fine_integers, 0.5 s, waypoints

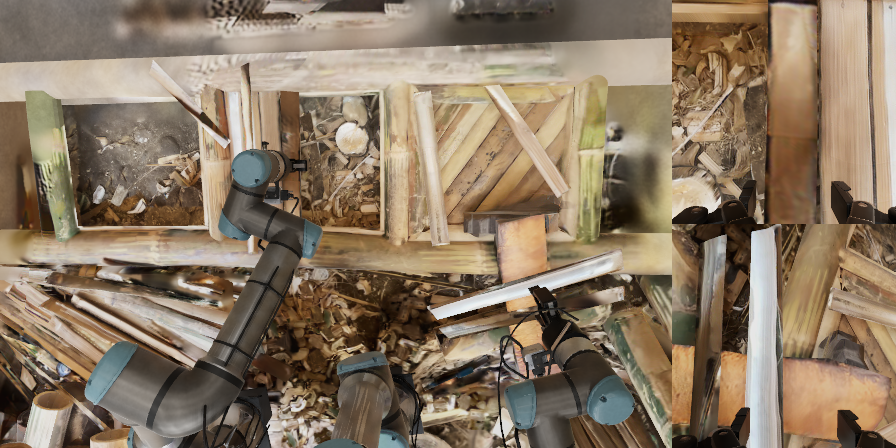R 248 -605 295, 34 11 -94, 93 10 35, 72. L 674 -84 141, 3 -1 -100, 21 98 0, 63. Camera 586 -403 1446, -7 17 -98, -21 -97 -15
24793,-60524,29505,19437,21805,4585,7164,67389,-8358,14140,3264,30902,-104,6307

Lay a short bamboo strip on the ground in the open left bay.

24793,-60532,29520,19441,21808,4577,7215,67361,-8446,20136,3264,30898,-109,6317
